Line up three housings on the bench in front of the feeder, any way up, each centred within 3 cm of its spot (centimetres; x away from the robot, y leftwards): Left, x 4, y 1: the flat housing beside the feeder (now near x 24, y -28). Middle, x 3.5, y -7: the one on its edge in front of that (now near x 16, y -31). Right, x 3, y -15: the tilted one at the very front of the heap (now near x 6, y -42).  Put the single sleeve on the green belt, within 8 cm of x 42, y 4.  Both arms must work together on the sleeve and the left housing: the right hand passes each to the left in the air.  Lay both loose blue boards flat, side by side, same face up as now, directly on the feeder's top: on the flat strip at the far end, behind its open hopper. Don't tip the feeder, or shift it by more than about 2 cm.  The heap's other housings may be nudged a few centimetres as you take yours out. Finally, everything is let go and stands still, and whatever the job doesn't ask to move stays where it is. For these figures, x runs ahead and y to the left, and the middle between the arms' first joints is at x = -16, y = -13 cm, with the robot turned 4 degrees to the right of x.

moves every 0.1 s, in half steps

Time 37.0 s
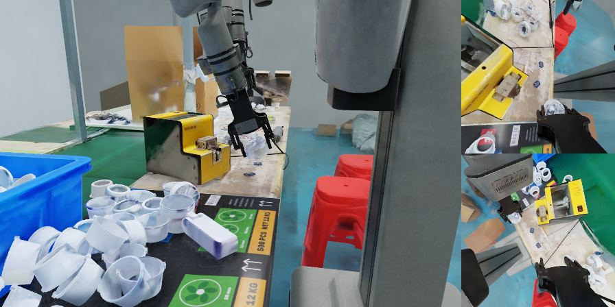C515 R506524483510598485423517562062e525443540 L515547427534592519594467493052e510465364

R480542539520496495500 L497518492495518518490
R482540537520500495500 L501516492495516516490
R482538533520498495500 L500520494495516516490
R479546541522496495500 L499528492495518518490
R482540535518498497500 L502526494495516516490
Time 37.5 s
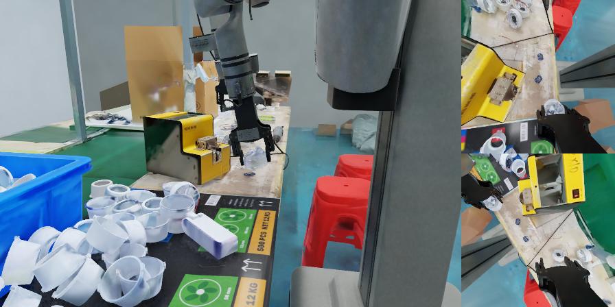C515 R501535494515599504423509563062e521446531 L514553423521597510596482480052e510466365

R484538531520498495500 L504526498495516516490
R484540533522498495500 L502528500495518516490
R488534527520498495500 L502524504497516514490
R495530516514498497500 L500518506497512512490
R499526512510498497500 L502512506499510510490
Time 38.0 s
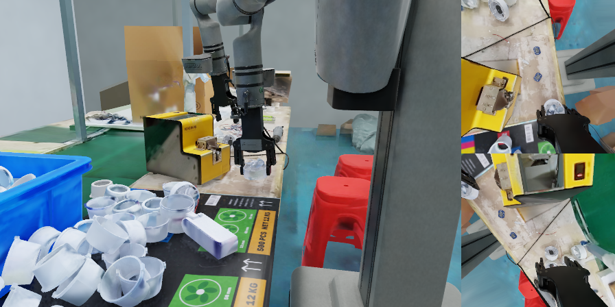C515 R498544501518596519422502563062e519449520 L514559423508600503595493468052e511469368

R501524510506498498500 L502510504499508508490
R499520508506500500500 L502510502498506506490
R500516506 L504508504498506504490
R500512504504498500500 L504506504498504504490
R498512506 L502504504500504504490
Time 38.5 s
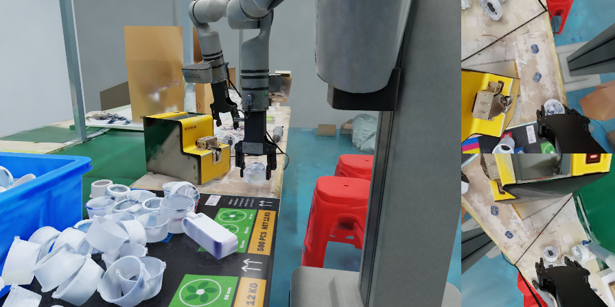C515 R498548503519595523422501563062e519452517 L514561423503600501593497464052e511471370

R498512504504498500500 L502504504500504502490
R498512506 L502506504500504502490
R500510504 L502506504
R500506504 L502502504
Re502508494 L502500504
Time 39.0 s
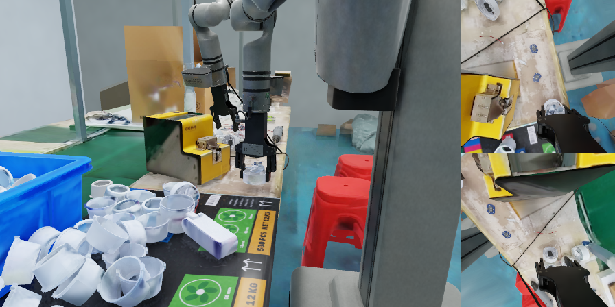C515 R497550504519595524421500562062e519453515 L514562423501600500593499462052e511471370

hold
hold
hold
hold
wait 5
R505528508 L502508500
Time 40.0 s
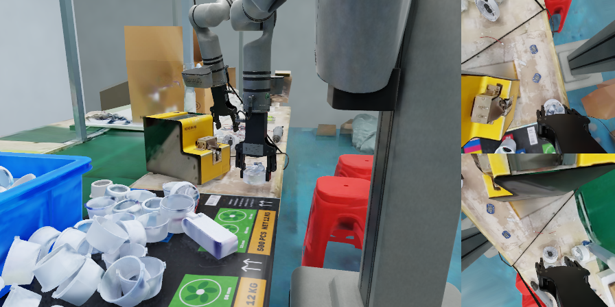C515 R497551504519595525421500562062e519454516 L514562423501600501592499462052e511471370

R511556515 L502516500
R513558515 L500520498
R511546509 L500518498
R506532506 L500514498
R504524504e505514488 L500510498
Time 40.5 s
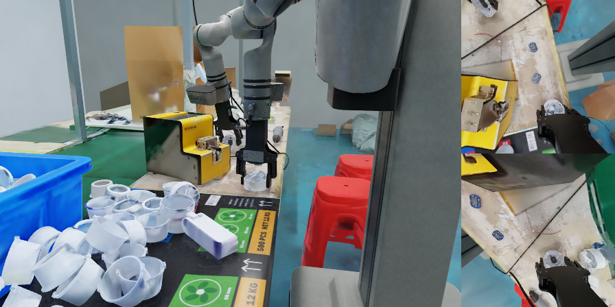C515 R500563508519595525422500562062e522460515 L515566423502600501592499462052e513473371

R500516502e503508488 L498508498
R500510502 L498506498
R500504498502500500477 L500504498498500502514
R500502498502500500477 L500502500498502502512
R500500496500500500486 L500500498500502500509
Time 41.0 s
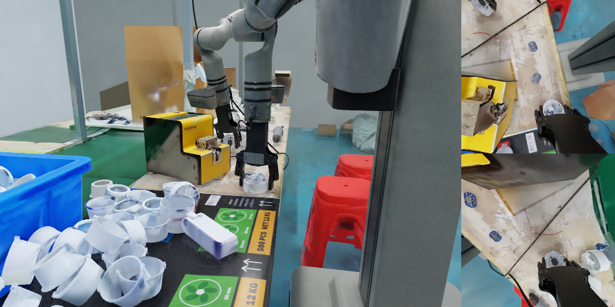C515 R500564508519595526422499562050e522461513 L515567423501600500592499462061e513474371

R500500500500500500490
R500500500500500500490
R500500500500500500490
hold
R498466496496498500490 L500484500
R496434494494498502490 L500466500
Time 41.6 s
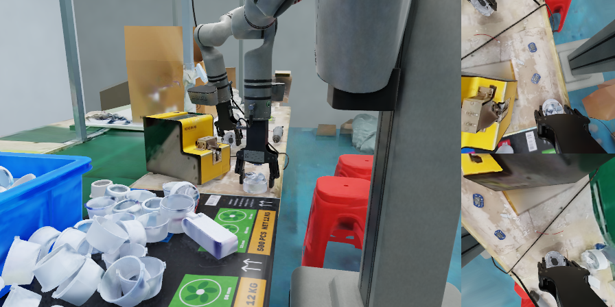C515 R501560506519595524421501561050e522459517 L515565423502600501592499462062e512473371

R500424498487496509490 L496462498
R510428493479494511490 L496466496
R512444499481496509490 L496474498
R527448490479494511490 L496466500498506502500
R548444471471490514490 L498454498498512502500
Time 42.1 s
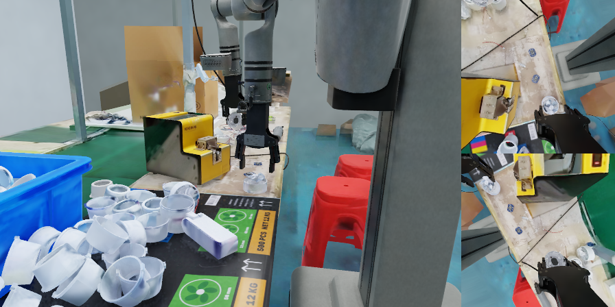C515 R506544501509599506416504555050e527451539 L515555423501600501591499459062e509469371

R552446473471490514490 L505462510500514502500
R545452481475494514490 L511474517498514502500
R535464486481496511490e550500555 L513484519500512500500
R536466496477494512490e572500563 L520496529500514500500
R542464503471490514490 L527504538500514500500
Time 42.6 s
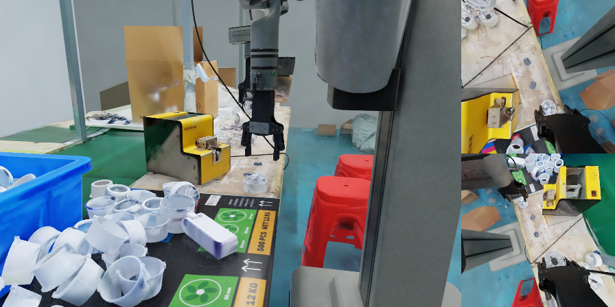C515 R518533495498598481411507545050e544448557 L519551428501600500586499449062e506468377

R542468529469492514490 L519508549500516500500
R535474546469494514490 L505510550500518502500
R526486566473498512490 L493510547500518502488
R521494573475498510490 L483508543500514500488
R512500561480502505490 L484506531500510500492
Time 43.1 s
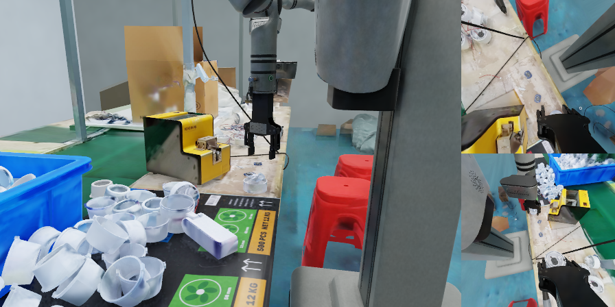C515 R524528506490590458406505533050e576442570 L519553438501600500578499438052e505469388

R510504555476500506490 L480508533500512500489
R506504560469494512490 L472512538500516500490
R505524552467496510490 L472522538500514502491
R500534528467496510490 L482532529500514500500
R498522506478498505490 L491522517500510500500
